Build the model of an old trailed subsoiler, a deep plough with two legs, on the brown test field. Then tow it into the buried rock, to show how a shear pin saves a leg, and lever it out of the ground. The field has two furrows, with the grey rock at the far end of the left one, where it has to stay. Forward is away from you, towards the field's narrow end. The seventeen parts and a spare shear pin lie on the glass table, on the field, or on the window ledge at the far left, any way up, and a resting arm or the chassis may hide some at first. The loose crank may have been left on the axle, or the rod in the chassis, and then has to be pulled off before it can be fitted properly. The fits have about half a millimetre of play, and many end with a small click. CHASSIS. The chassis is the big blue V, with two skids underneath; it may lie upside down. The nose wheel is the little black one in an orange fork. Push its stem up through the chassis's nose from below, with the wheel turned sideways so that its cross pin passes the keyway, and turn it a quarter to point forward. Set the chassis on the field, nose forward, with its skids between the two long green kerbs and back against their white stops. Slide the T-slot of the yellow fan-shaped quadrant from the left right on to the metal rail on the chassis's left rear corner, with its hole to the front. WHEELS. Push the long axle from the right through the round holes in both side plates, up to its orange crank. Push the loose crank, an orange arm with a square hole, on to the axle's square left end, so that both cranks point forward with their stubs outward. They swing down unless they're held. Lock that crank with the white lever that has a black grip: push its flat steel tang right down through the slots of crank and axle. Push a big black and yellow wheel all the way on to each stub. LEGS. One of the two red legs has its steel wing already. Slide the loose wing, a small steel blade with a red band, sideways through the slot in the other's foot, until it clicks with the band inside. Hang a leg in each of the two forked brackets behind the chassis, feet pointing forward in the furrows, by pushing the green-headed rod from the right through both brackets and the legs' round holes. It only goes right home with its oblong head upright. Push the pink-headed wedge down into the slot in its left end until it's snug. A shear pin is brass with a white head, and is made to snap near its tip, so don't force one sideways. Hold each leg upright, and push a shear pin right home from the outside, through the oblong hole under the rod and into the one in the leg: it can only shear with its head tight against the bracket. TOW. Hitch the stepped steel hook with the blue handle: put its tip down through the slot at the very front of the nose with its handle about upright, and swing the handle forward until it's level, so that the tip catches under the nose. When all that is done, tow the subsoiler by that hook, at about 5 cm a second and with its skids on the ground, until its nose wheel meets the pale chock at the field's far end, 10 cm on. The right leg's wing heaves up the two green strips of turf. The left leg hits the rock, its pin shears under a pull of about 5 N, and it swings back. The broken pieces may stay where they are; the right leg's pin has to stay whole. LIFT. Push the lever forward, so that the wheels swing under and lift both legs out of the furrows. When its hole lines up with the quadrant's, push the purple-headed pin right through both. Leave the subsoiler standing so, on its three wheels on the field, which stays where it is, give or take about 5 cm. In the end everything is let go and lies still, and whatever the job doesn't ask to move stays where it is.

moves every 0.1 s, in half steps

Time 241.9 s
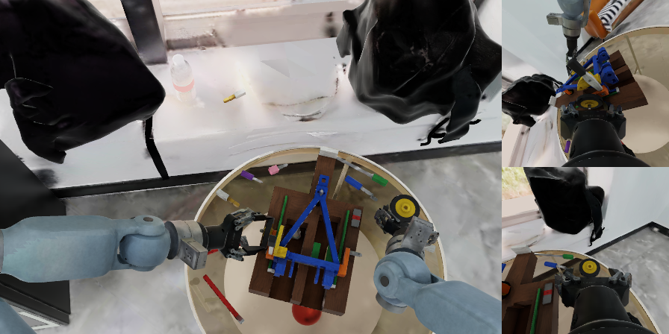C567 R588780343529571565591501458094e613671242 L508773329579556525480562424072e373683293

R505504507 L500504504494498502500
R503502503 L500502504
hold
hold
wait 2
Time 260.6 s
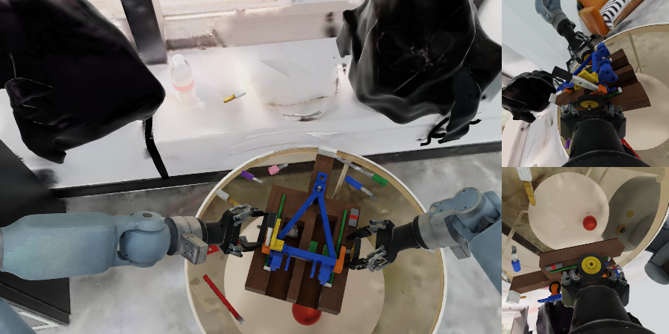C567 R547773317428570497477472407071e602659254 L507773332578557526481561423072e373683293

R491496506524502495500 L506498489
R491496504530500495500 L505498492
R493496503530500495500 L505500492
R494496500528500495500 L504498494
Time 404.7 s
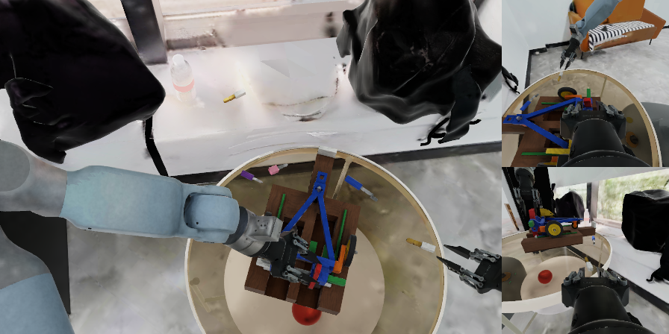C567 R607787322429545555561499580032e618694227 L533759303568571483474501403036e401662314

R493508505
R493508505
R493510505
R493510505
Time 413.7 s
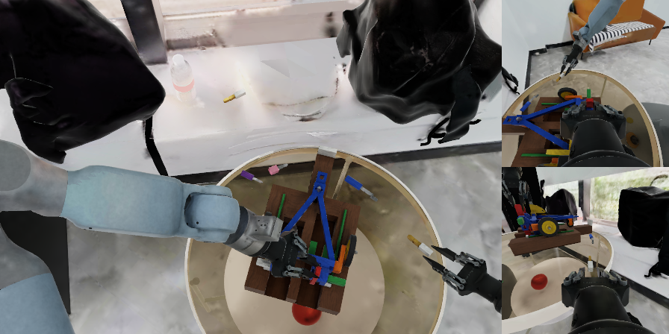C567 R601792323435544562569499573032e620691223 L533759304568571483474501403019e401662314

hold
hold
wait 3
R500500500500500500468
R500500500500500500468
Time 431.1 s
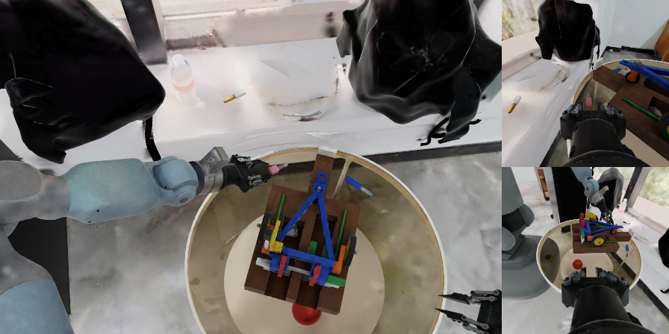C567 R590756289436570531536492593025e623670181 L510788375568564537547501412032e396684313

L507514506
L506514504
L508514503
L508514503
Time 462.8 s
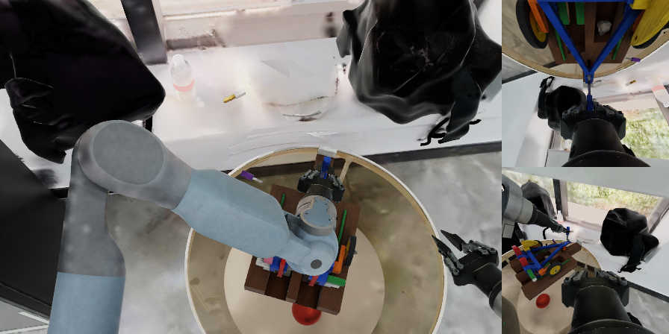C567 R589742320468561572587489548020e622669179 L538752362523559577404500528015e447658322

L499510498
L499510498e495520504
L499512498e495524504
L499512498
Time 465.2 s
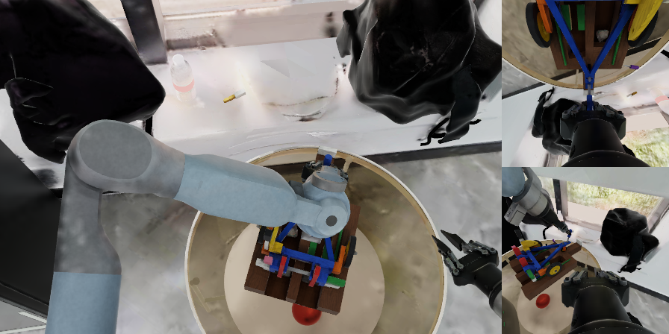C567 R589742320468561572587489548020e622669179 L539757364518577561404500528016e444661323

L503508518486498501500
L503510518494498500500
L503510518
L504510516
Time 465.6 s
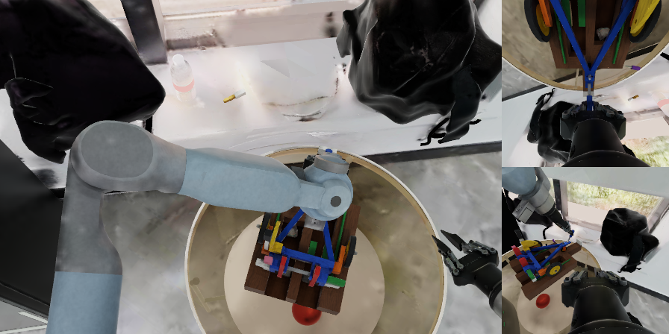C567 R589742320468561572587489548020e622669179 L540759367517580557404501527016e444662323

L503510514
L503510514
L503510514
L503510512
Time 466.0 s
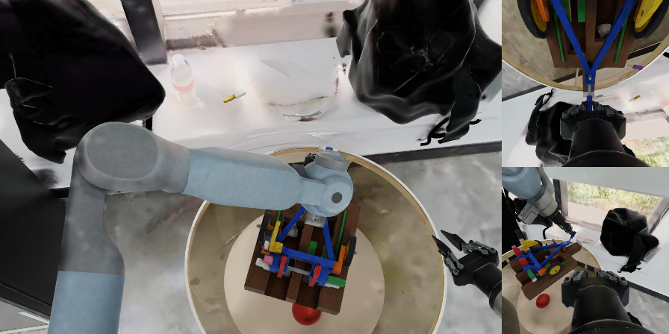C567 R589742320468561572587489548020e622669179 L541762370517580557404501527016e445664323

L503510512
L504512509
L504512509e501520502
L503512507e499522503
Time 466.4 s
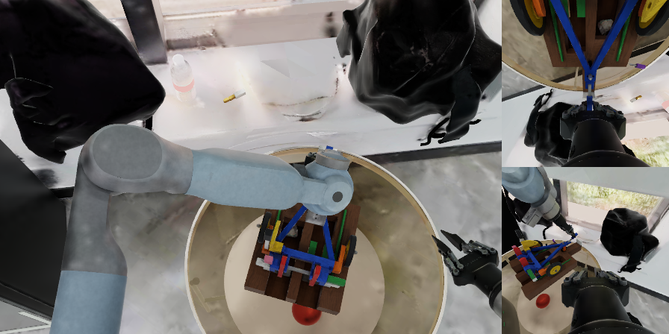C567 R589742320468561572587489548020e622669179 L541764371517580558404500528016e446666324

L502514506
L500514504
L500514504
L500516504
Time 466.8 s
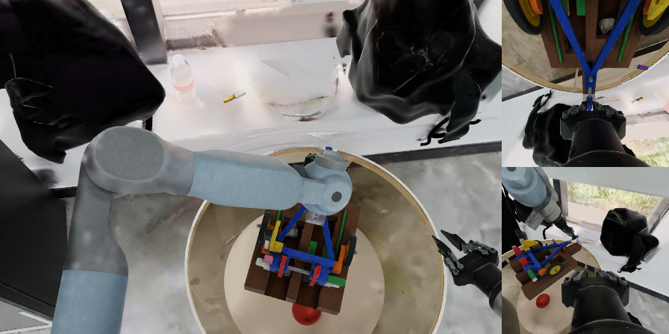C567 R589742320468561572587489548020e622669179 L541767372517580557404501527016e446669324

L501516502
L500510500
L499514496
L499520496
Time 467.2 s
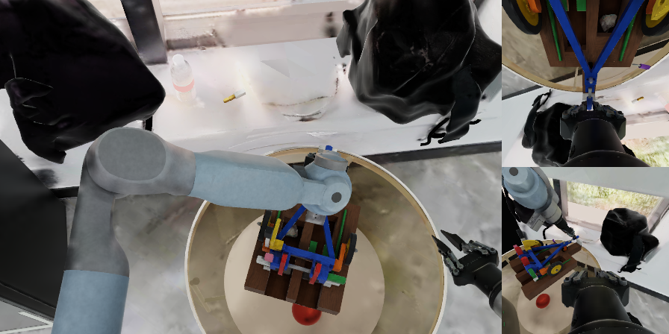C567 R589742320468561572587489548020e622669179 L542768374517579558404501527016e447670324

L498520494
L496514491
L496508489e494512502
L497508488e494512502
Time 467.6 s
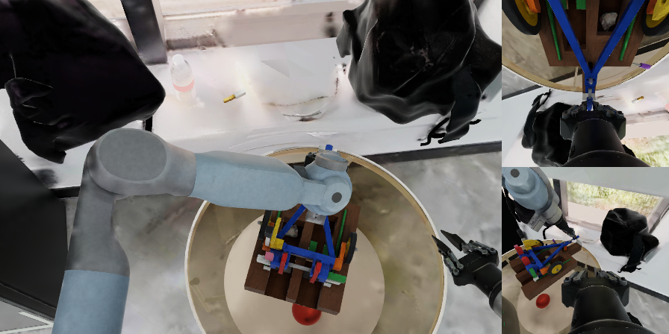C567 R589742320468561572587489548020e622669179 L542768374517579559404501527016e447671324

L498510490
L498510490
L498510490
L499510492
L499508492
L497508493
L497508493
L497508488
L496506484
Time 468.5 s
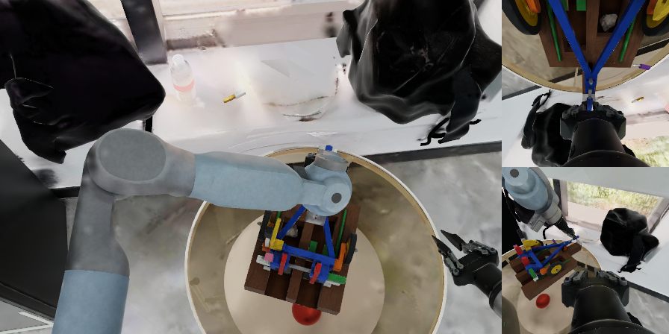C567 R589742320468561572587489548020e622669179 L542768373517579558404501527016e446671324

L495504483
L496504484
L497504488
L499504492
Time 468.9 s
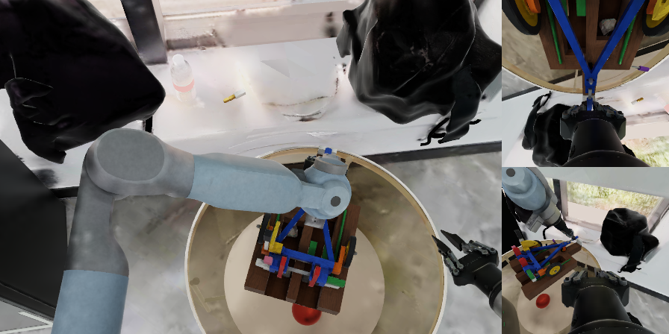C567 R589742320468561572587489548020e622669179 L541768372517579558404501527016e446671324

L498504494
L498504494
L500504494
L500504494
L498504494
L498504494
L500500494498502501490
L498498494
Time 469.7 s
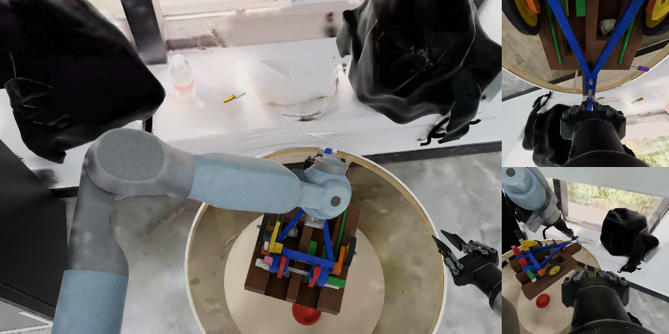C567 R589742320468561572587489548020e622669179 L541768372517580558404501528015e446671324

L498498494
L499498496
hold
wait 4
L503498507
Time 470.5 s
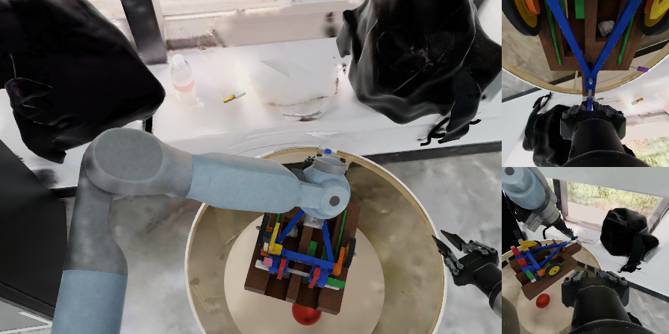C567 R589742320468561572587489548020e622669179 L541768371517580557404501528015e446671324

L507498517
L506496528
L506496532
L506496532
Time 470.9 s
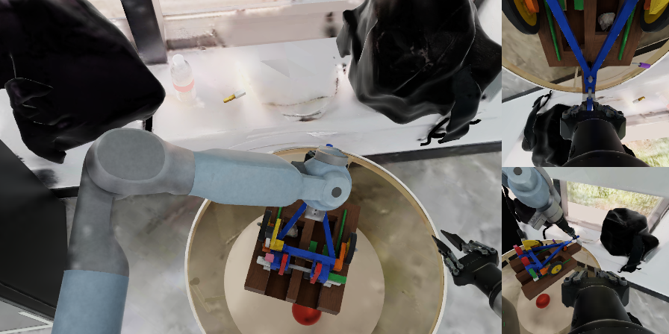C567 R589742320468561572587489548020e622669179 L542768375517581557404501529015e447671324

L506498532
L507498534
L504498533
L506498532
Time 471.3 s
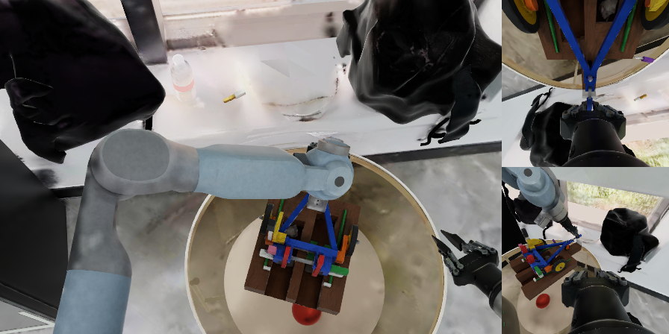C567 R589742320468561572587489548020e622669179 L543768380517581556404501529015e448672324

L506498532e506518500
L504498533e506518500
L504498533
L504496533
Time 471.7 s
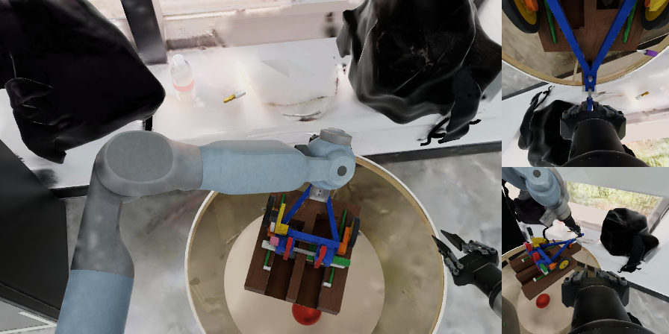C567 R589742320468561572587489548020e622669179 L544768384518581556404501529015e449674324

L504496533
L505498535
L503496535
L503496535
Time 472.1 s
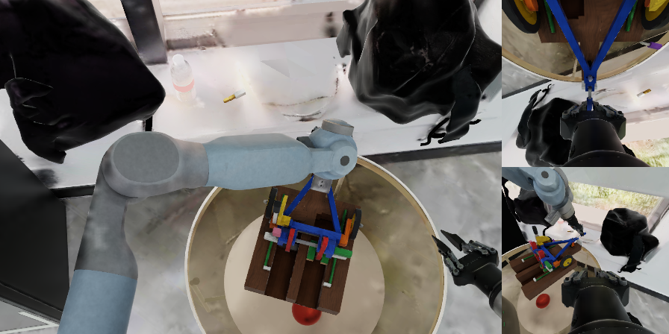C567 R589742320468561572587489548020e622669179 L546768389518581556404501529015e451675324

L503498535e510518498
L501496525e504518500
L501498523
L501498523
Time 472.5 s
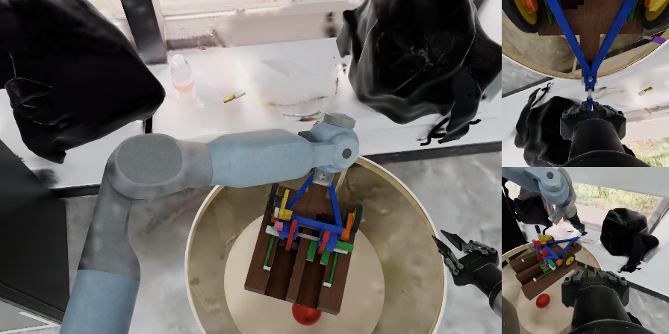C567 R589742320468561572587489548020e622669179 L547768392518581556404501529015e453677324

L499496526
L499496524
L501498525
L501498525
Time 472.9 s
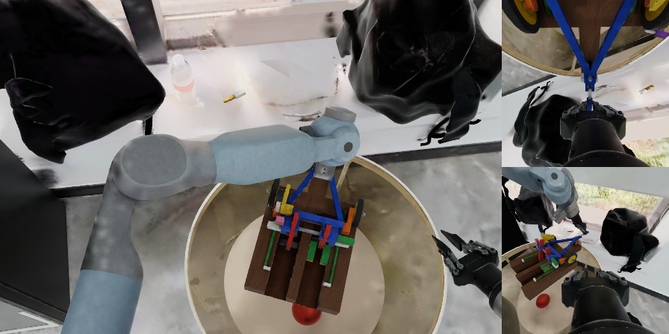C567 R589742320468561572587489548020e622669179 L547768396518581556404501529015e454677323

L499498520
L497496514e500514500
L497498510e498512501
L497498508
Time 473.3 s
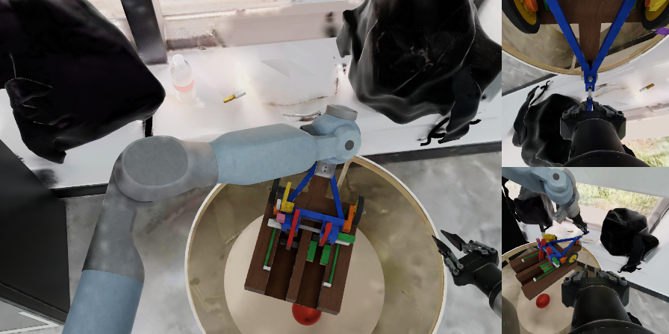C567 R589742320468561572587489548020e622669179 L548768397518581557404501529015e455679323

L495498510
L497498508
L497498508
L497498508
L497498508
L497498508
L497498508
L498498505
L498498505
L498498505
L498498505
L497498503
L497498503
L499498503
L499498503
L499498503
L499498503
L499498503
L499498503
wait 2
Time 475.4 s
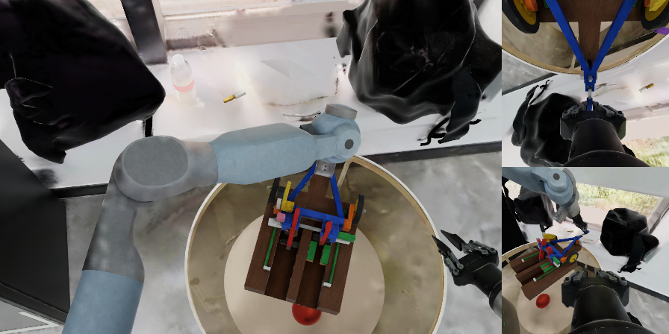C567 R589742320468561572587489548020e622669179 L548768397517580557404501528015e455679323

L499500503500500500514
L498500501500500500514
L500502500500500500511
L504502494
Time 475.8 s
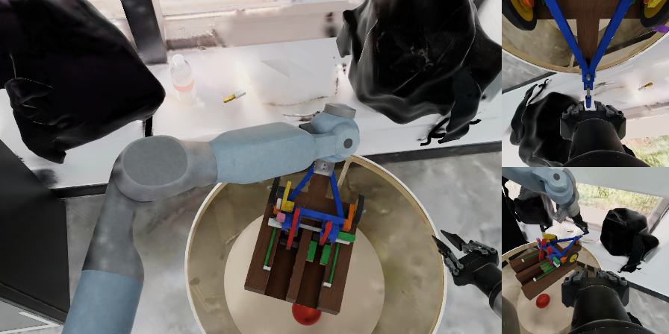C567 R589742320468561572587489548020e622669179 L547768398517580558404500528028e454679323

L504502494
L504502494
L506502493
L506502493
L503504492
L505504492
L505502492
L505502492
L505504492
L505504492
L505502492
L505502492
L505504492
L505504492
L505502492
L505502492
L505504492
L505504492
L505502492
L506502493
L505502492
L505504492
L505504492
R473466502500498489486 L494472472495496498500
R446430504500494478486 L484442453492494497500
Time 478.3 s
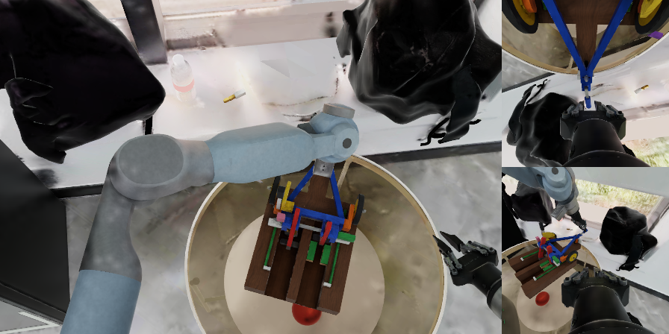C567 R587739319472564571587485548010e622668179 L544765396515581557403501524028e452678324

R426420508502490478492 L485454461486490492500
R430442508502490478500 L484490470484488491500
R433456505500492478500 L476510477482486492500
R431462504499492477500 L477514479480484493500
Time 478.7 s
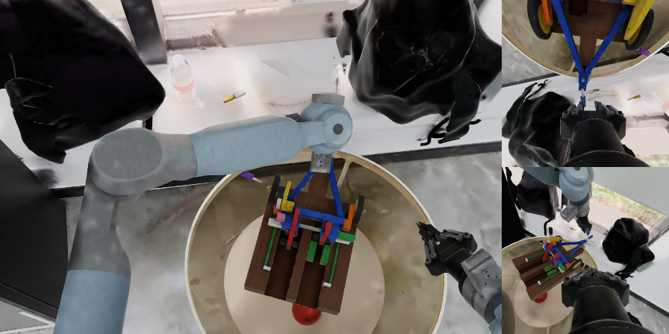C567 R574728321479568570580471552003e623662185 L539762391514586549401508514028e446676324

R427466505501490476500 L477512481482482492500
R431472504500490478500e490434556 L477512485484484491500
R460484501507464457500e485432534 L469516482479482491500
R490494497515438434500 L465518477474476489500
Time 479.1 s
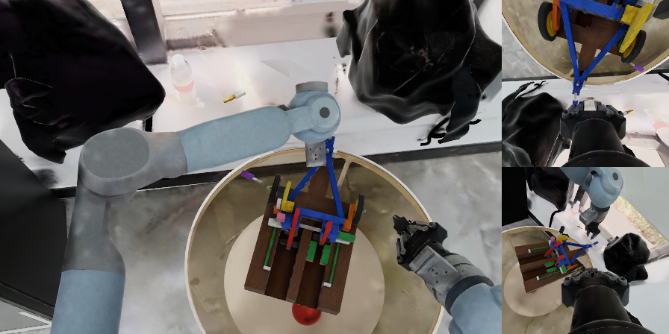C567 R564723322485570570556448565003e621651194 L533764388513591539401515498028e442678324

R502502495514432432500 L460518481473474487500e466524500
R500502496514430432500 L461516483474474489500
R501502497514432432500e481450505 L462518480474474489500
R504502499514434432500e481452507 L464516480475476486500
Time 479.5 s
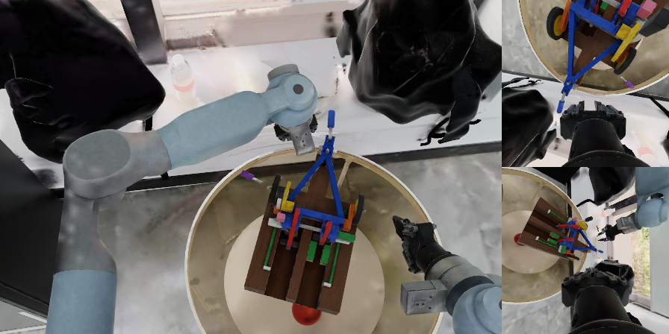C567 R563722322484570570485428568003e618643194 L524767385515596524405521475028e435681324

R504500499515432430500 L460518481475476486500
R504502499516432431500 L460518481474474489500
R472508505506456455500 L467514481477478490500
R444514511497482475500 L471512486479480491500
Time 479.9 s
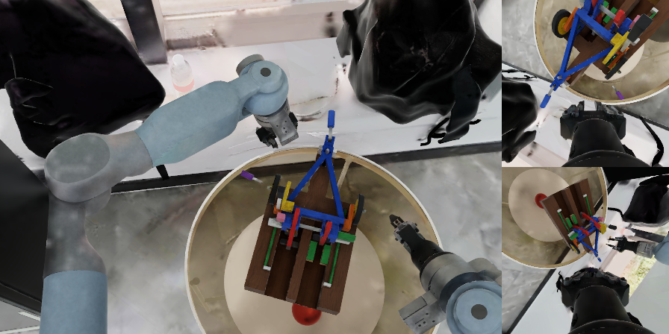C567 R560723324486571569435441547003e613634200 L515771382519598510413522455028e428685323

R439512513497488482500 L478510487484484491500
R438514511496488484500 L478512487484484491500
R433516515495488483500 L475512484481482490500e477498496
R439514515498490484500 L475510486482484492500e480494497
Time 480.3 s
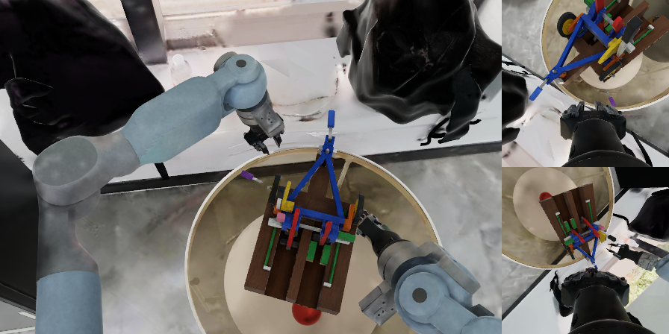C567 R546726327490574566424451543003e605625216 L510773380524597501421520442028e423686322

R441514514498490484500e462480573 L473510491484484493500
R435516515495488483500e453482578 L476508488484482491500
R437512514496488484500 L473512487484484491500
R442516516498490484500 L475510486482484492500
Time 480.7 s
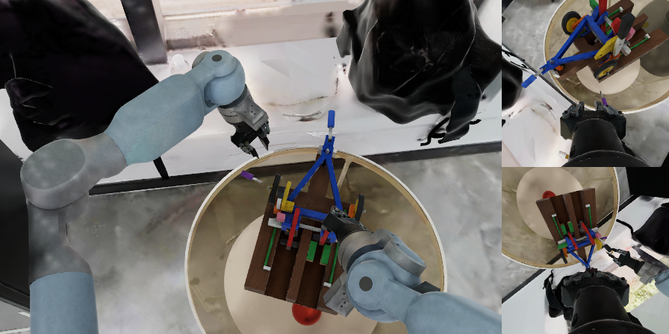C567 R534729330494577564415463537003e595620231 L504775378529595493430516430028e418688321

R440522517498490484500 L477510485481482490500
R443524514497490486500 L479510489484482491500
R448528514497490486500 L474512489484482491500e478498494
R448532516499490486500 L477510485484484491500e481496495
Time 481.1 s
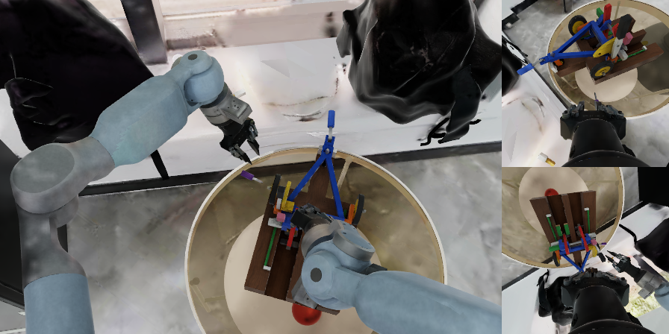C567 R523734333498578562409473531003e584619244 L499777375536592485441511420028e414689320

R451530513499492486500 L471510492485486495500
R471518509499496492500e491526538 L489504494490492495500
R477514507498496494500e505534530 L493504494492492497500
R477518507499496496500 L494502491492492495500
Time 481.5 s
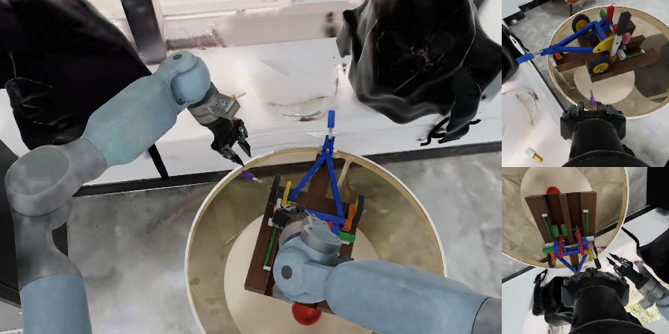C567 R516739334502579561406480528003e578623253 L495778375539590482447506415028e412690319

R472516506499496496500 L491504493492492495500
R481514505499498496500 L493504494494494496500
R483510505500498496500e505532524 L498500494496496495500e494490500
R486508503e517538521 L502500493496496495500e496486501
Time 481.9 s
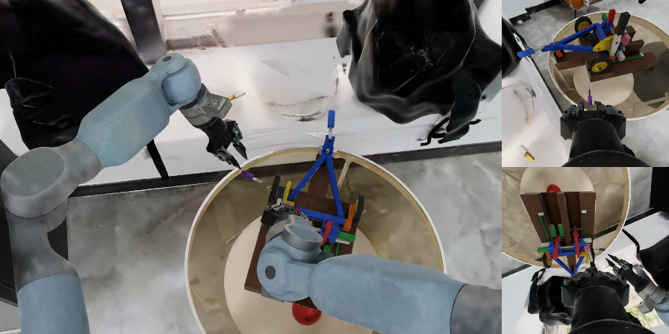C567 R512741335503579561405484526003e576626258 L493779374543588480452503412028e410690318

R486510501497498499500 L496500495
R491506504 L499500496497498497500
R489506504e508526514 L502498495495498498500
R490508502499498498500e513534516 L500500496495498498500
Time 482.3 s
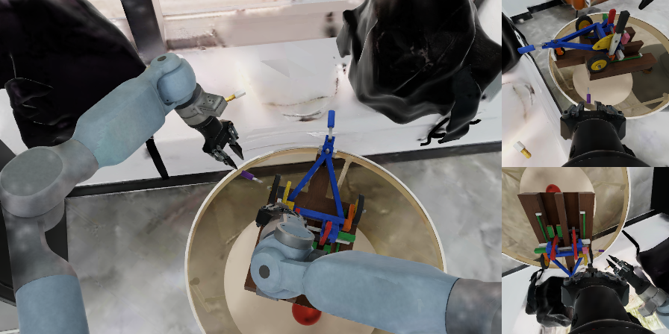C567 R510743336504579561404486525003e577630261 L491780374543588479454501411028e409689318

R491506499 L507500495
R496500501 L509500494
L509498496
L509498496
L509498496
L511496496
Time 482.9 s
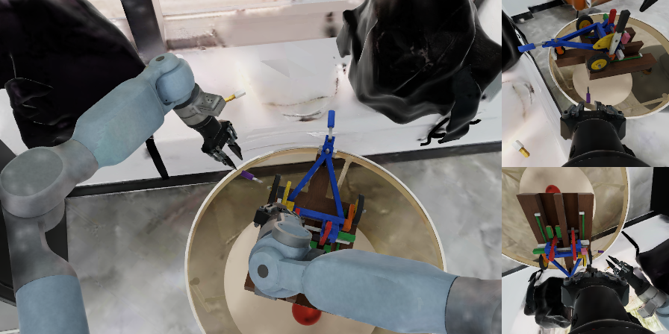C567 R510743336503580560404486524003e577632262 L490780374544587478454501411028e409689318

L511496496
L507498497
L507498497
L507498497
L507498497
L507498497
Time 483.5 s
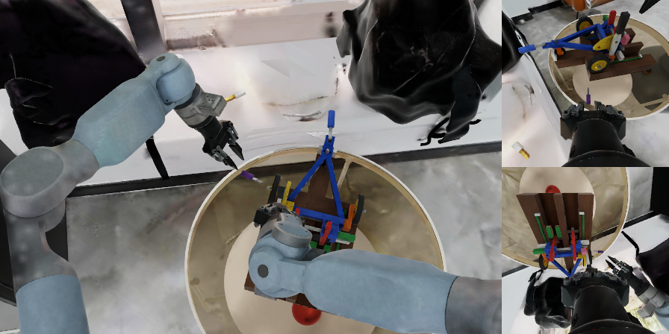C567 R510743336503580560404486525003e577632262 L491780373544587478454501411028e409690318

L505498496
L503500497
hold
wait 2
L502506499
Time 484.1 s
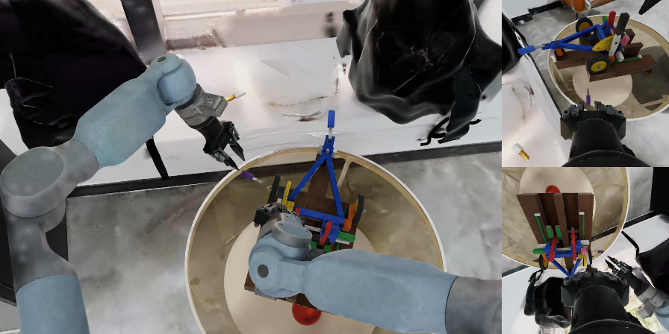C567 R510743336503580560404486525003e577632262 L491780373544587478454501411028e409690318

L504510499
L504514499
L504516499
L502516499
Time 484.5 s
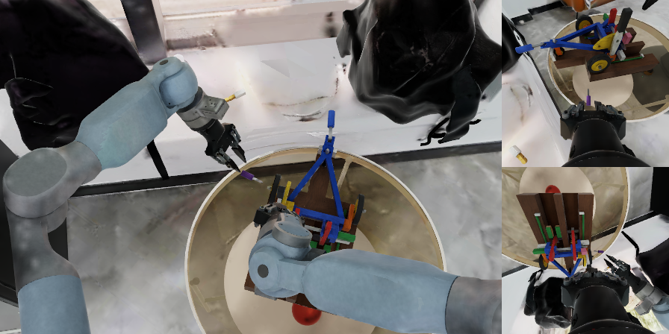C567 R510743336503580560404486525003e577632262 L492782373545587478454501411028e410691318

L502516499500498500500
L502516499
L503516497e505494502
L504514499e508492503
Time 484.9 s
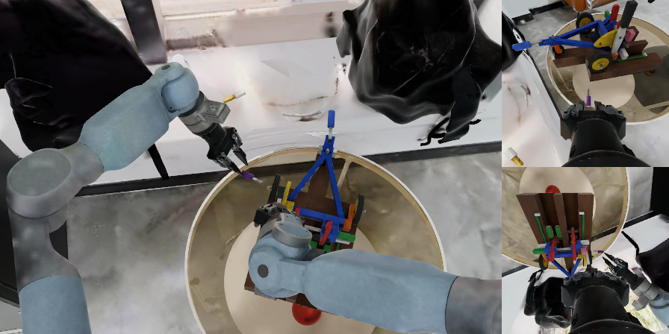C567 R510743336503580560404486525003e577632262 L493785372545586478455501411028e411691318

L500514500
L501512502
L502514499
L501518497
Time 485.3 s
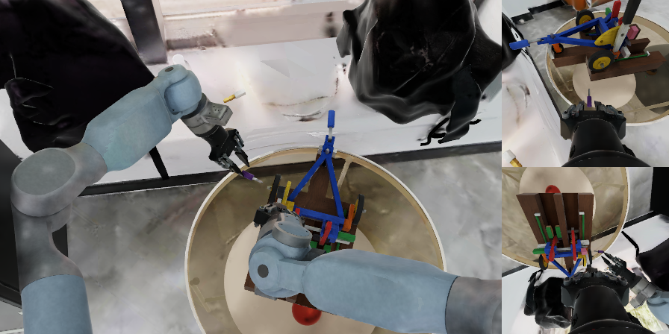C567 R510743336503580560404486525003e577632262 L495787372545587478454502411028e412692319

L501520497
L499520498
L497520499
L496520500
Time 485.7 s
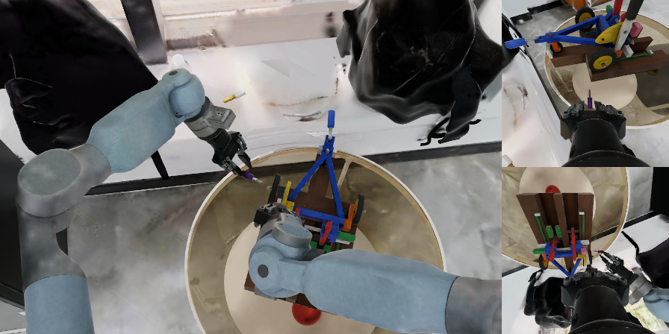C567 R510743336503580560404486525003e577632262 L496790371545586478454502411028e413693319

L496520500
L494514500
L492508501
L492506501
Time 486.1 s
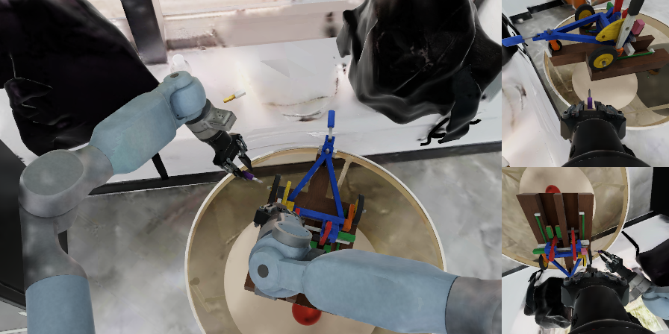C567 R510743336503580560404486525003e577632262 L496792371545587478454501411028e414694319

L492504501
L494504500
L494504500
L494504500
L494504500
L494502502
L496502501
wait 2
L498500501501498502472
L498500501501498502472
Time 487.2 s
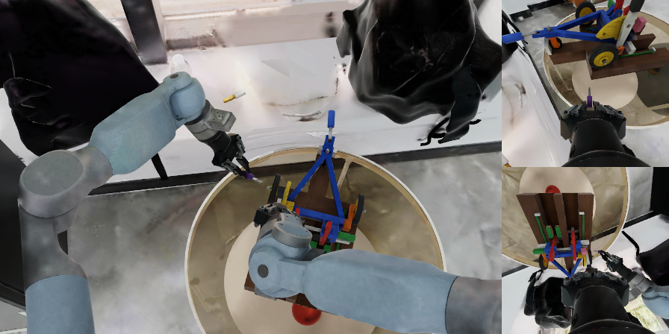C567 R510743336503580560404486525003e577632262 L495792371545587479455501411016e414694319

L500498500500500500482
L501498502500502500488
L503498501500502500488
L503498501502500499488
